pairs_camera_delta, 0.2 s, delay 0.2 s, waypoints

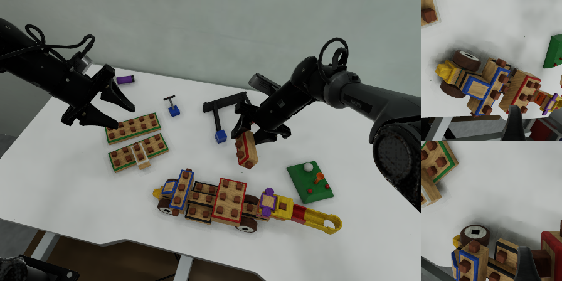R 78 -9 617, -53 49 69, 84 38 38, 43. L -182 -52 525, 65 42 63, 72 -60 -34, 47. Camera 643, 0 -57 -82

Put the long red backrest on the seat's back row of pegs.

R: position x=-2 y=+1 z=-14 rotation rx=-6.2 ry=-0.3 rz=+11.4 grip=-43 | L: position x=+67 y=+2 z=-13 rotation rx=-0.6 ry=+1.8 rz=+4.4 grip=-1
